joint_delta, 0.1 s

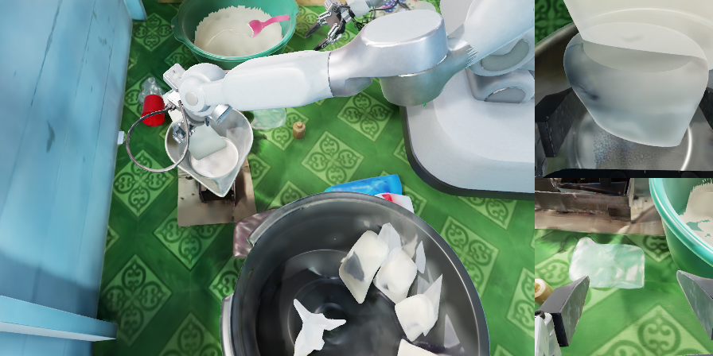R joints -41 25 -52 119 61 2 42, 381 -165 227, 73 24 -64, 31 -95 0, 72. L joints -14 -58 74 -41 -70 36 34, 706 232 259, 30 -32 -90, -61 -79 8, 84. Camera 483 774 1015, 2 -47 -88, -100 -5 1

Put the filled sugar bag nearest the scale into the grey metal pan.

R500500500500500500500501 L498500499500499499497459
